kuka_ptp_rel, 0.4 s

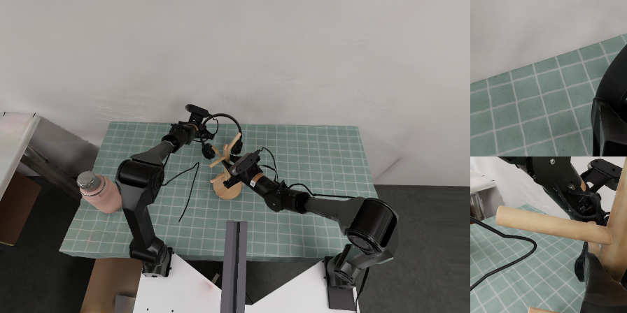R joints 57 92 -47 17 -29 -12, 285 79 271, 64 72 -27, 75 -67 0, 20. L joints -13 109 -70 5 13 4, 490 201 154, 65 -12 -75, -31 -94 -12, 10. Camera -130 31 1024, 50 3 -87, 6 -100 0

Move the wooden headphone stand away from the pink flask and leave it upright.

R: PTP_REL {A1 -3.86, A2 -4.96, A3 5.69, A4 2.37, A5 -0.88, A6 -1.43}
R: GRIP(0.0)
L: GRIP(0.0)
